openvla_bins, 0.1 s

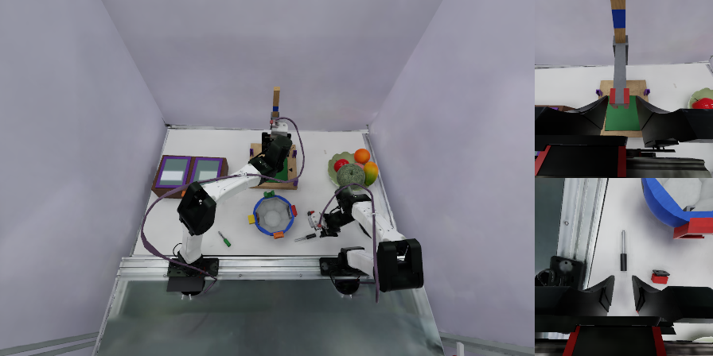R 219 223 923, -63 52 58, -25 -84 48, 38. L 34 -148 928, 3 -70 71, 100 5 0, 58. Camera 973, 2 -50 -87

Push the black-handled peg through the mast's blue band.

126 131 131 127 128 127 106 128 128 128 128 128 128 160
